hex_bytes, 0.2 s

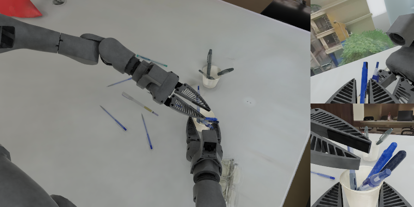R 154 795 513, 8 31 95, 100 0 -8, 67. L 147 719 497, 84 30 -45, -54 36 -76, 21. Camera 825, 0 81 59, 100 0 0

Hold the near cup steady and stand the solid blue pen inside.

8008008008008008007368897F06FA800800800D01
